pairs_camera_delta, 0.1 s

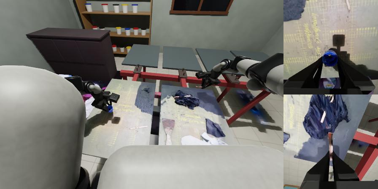R 425 -50 691, -20 70 69, -11 -71 69, 7. L -199 81 598, 24 71 66, -24 71 -66, 39. Base. Camera 553, 0 -70 -72

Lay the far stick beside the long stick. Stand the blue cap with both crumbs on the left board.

R: rotation rx=+0.1 ry=+0.0 rz=+0.0 grip=-7 | L: position x=-36 y=+8 z=+10 rotation rx=-0.5 ry=-0.5 rz=-0.5 grip=-6
